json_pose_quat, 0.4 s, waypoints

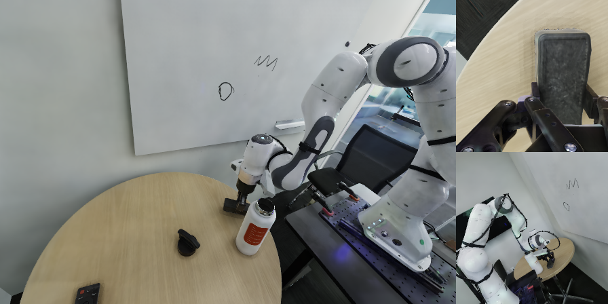R 375 -357 41, 0 0 -100, 61 80 0, 48. Camera 793 7 655, -52 -66 -55, -84 49 21
{"arm": {"position": [0.375, -0.357, 0.041], "rotation": [0.002, -0.319, -0.948, 0.001], "gripper": 0.048}}

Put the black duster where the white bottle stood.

{"arm": {"position": [0.518, -0.381, 0.061], "rotation": [0.004, -0.040, -0.999, 0.000], "gripper": 0.008}}
